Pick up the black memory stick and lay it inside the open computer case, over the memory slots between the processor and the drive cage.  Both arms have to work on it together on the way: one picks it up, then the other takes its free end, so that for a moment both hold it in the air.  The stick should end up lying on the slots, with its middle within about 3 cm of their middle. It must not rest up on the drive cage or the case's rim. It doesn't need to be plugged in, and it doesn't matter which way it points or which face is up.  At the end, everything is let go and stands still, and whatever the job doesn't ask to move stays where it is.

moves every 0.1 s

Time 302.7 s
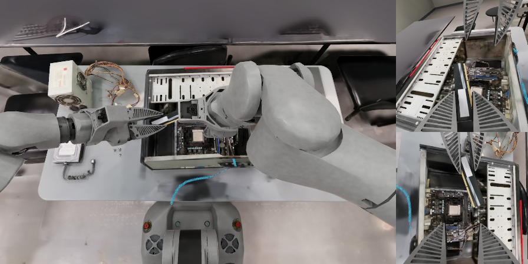C571 R505636305482594528496471596058e578559225 L473645309568565533525521406028e382584201 E500530

L518493500504511501490
L516493500503510501490
L517497497503512501490
L518494499503512501490
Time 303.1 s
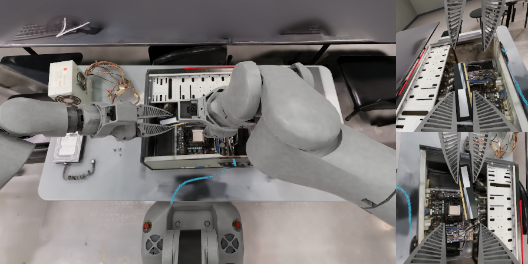C571 R505636305482594528496471596058e578559225 L480645308571566524509525404028e387583207 E500530

L512495500502507500490
L510494500502506500490
L509498498502507501490
L510497499502507501490
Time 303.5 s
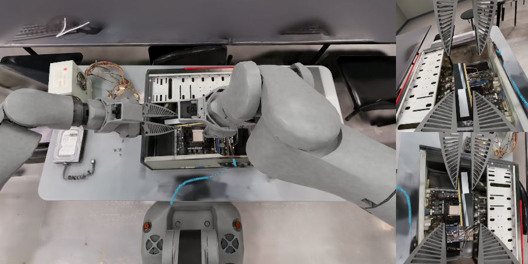C571 R505636305482594528496471596058e578559225 L483644307572566519500527404028e391581211 E500530

L509497499502505500490e507488508
L508497499501504500490e505487507
L504491503502504500490
L507494501502505500490
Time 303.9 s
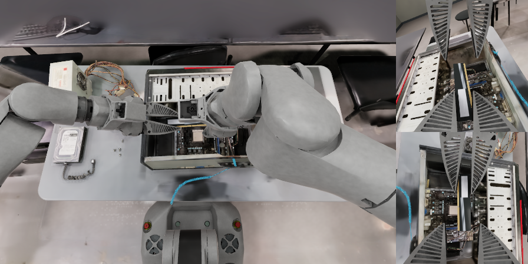C571 R505636305482594528496471596058e578559225 L485644307573567515494528404028e393578214 E500530

L508498499501505500490
L505498499
L503498500e500492502
Le499492501
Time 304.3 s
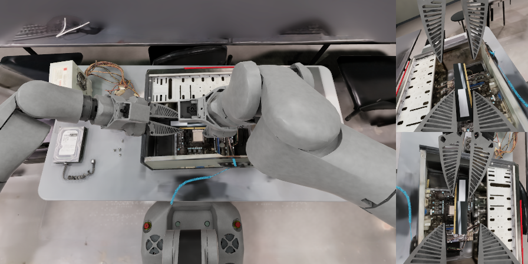C571 R505636305482594528496471596058e578559225 L487645306573567513491528404028e395577215 E500530

L499493503
L500496501
L501498500
hold
